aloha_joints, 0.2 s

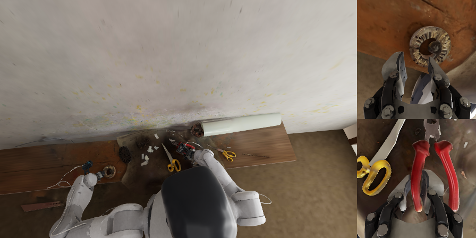R joints -93 -71 61 -97 -77 -22 48, 376 -23 70, 40 53 -75, 80 -60 0, 17. L joints 107 -19 -65 -77 -6 4 -29, 284 577 68, 32 1 -95, 42 -90 13, 37. Camera 66 23 1395, 40 -3 -91, -11 -99 -2
[1.865, -0.328, -1.133, -1.339, -0.112, 0.072, -0.502, 0.30, -1.619, -1.248, 1.066, -1.701, -1.349, -0.383, 0.845, 0.13]

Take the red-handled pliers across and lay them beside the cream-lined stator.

[1.862, -0.331, -1.129, -1.339, -0.110, 0.074, -0.507, 0.30, -1.619, -1.248, 1.066, -1.701, -1.349, -0.382, 0.845, 0.00]
